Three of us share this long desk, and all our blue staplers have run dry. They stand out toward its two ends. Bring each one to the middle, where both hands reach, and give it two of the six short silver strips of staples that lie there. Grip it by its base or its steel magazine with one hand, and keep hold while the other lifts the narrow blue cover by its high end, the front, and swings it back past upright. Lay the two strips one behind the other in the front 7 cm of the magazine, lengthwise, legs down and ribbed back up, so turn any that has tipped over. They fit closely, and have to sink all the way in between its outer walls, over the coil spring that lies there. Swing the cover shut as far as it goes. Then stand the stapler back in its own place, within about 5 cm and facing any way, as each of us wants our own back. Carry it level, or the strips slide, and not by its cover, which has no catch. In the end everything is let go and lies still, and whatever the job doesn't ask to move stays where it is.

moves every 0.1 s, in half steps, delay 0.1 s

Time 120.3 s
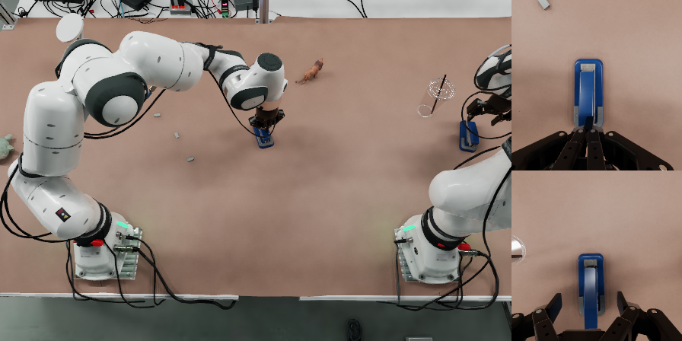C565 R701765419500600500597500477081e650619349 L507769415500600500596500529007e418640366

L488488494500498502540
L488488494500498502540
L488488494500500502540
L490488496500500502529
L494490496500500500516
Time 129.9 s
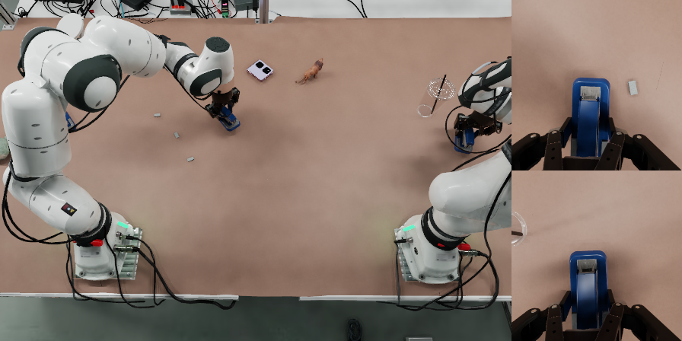C565 R688773409501600499596499472055e648618347 L466773435497600499576503565054e405632368

R422476467 L432482523502472494490
R410478469506498500490 L422482529502468494490
R426480477 L438482523502476494490
R420480485 L436480525502474494490
R416480491 L434480525502472494490
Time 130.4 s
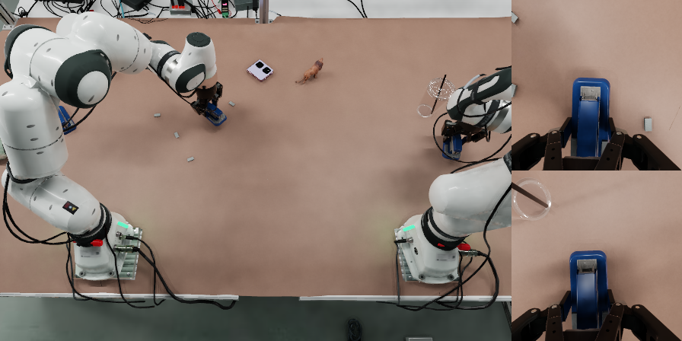C565 R675772402501600499596499473055e645616339 L452773440497600499566503575054e400630368

R406480497 L424482529502470494490
R424482501 L440482525502476494490
R422482503 L436482527502474494490
R420484507 L434482529504472492490
R410484509 L426482531504470492490
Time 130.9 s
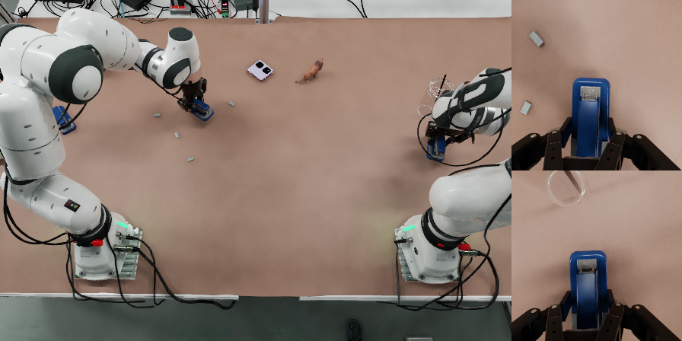C565 R660772402501600499596499473055e642614335 L438773444497600498554503584054e396629368

R426484509 L440482525504476494490
R424484509 L436482527504474494490
R420484509 L434482529504472494490
R408484511 L426482533504468494490
R424484509 L442482529504474494490
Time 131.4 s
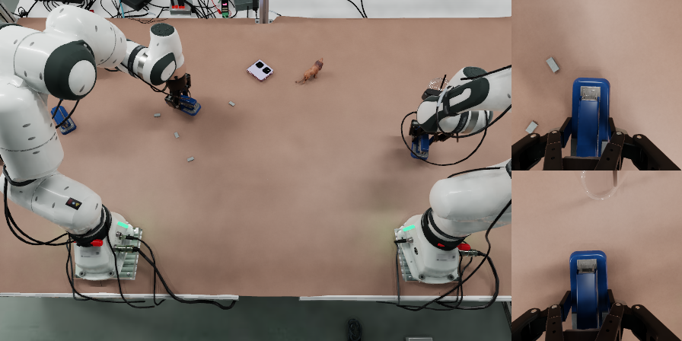C565 R646772403501600499596498473055e639614335 L425773449497600498541503591054e392628369

R420486509 L438482529504474494490
R418486511 L434482531504472494490
R406486515 L424484535504470494490
R424486515 L440484529504476494490
R420488517 L436484531504474494490
